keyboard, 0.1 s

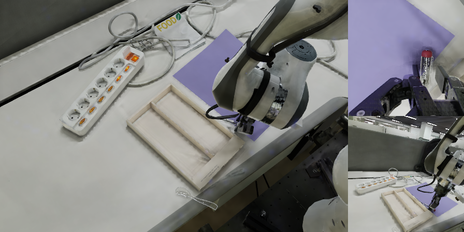R 189 849 447, -18 98 3, -24 -1 -97, 30. Camera 872, 0 87 49, 100 0 0

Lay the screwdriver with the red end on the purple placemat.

-
